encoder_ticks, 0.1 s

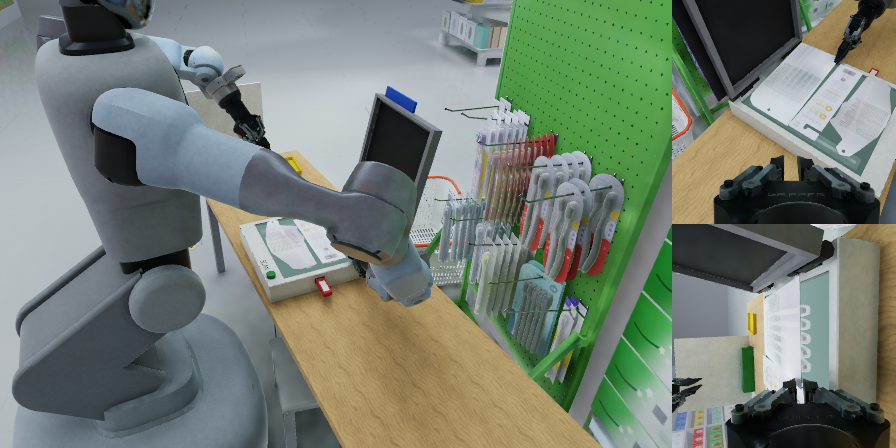R joints 18 45 -99 80 137 -29 -38, 434 -36 517, 4 93 -36, -2 -36 -93, 8. L joints 134 -15 -91 -115 -46 22 49, 364 309 640, 36 -57 -74, -85 -53 0, 15. Camera -36 -909 1229, 38 75 -54, 89 -45 0
2252,2559,926,2954,3605,1715,1613,8,3571,1881,1009,743,1524,2298,2600,15

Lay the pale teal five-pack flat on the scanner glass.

2278,2565,895,2967,3618,1724,1642,0,3571,1881,1009,743,1524,2298,2600,16
